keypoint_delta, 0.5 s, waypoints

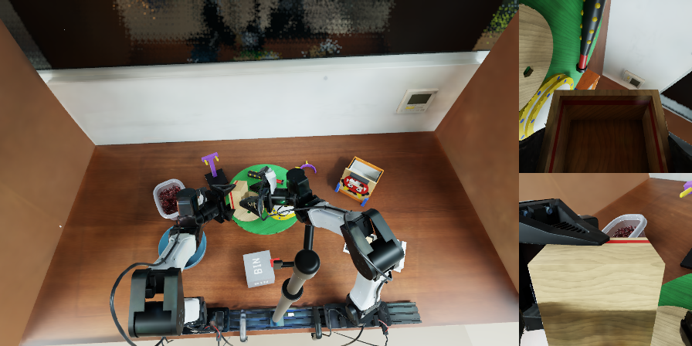R -54 821 455, -96 22 18, 27 46 84, 94. L -100 825 460, 69 30 66, -9 -87 49, 70. Camera 1012, -1 83 55, 100 2 0

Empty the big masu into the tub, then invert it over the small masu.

R486498502499498500498497501 L500500500504536480497466520
